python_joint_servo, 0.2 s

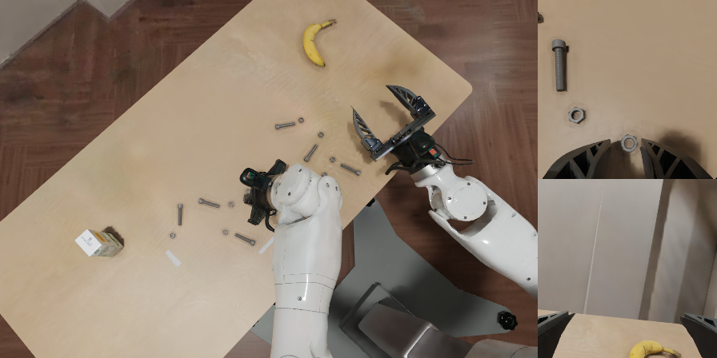R joints -105 -86 90 -105 -7 -5 -8, 504 -234 182, 99 -9 11, -10 -98 16, 79. L joints 32 -81 -12 -60 -115 11 72, 570 58 34, 47 19 -86, 37 -93 0, 20. Camera 409 138 892, 17 -15 -97, -69 -73 -1
right.servo_j([-1.831, -1.508, 1.569, -1.836, -0.118, -0.086, -0.147])
right.gripper.move(0.079)
left.servo_j([0.553, -1.406, -0.214, -1.049, -2.008, 0.191, 1.251])
left.gripper.move(0.020)

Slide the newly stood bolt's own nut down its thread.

left.servo_j([0.552, -1.409, -0.214, -1.049, -2.008, 0.191, 1.251])
left.gripper.move(0.021)
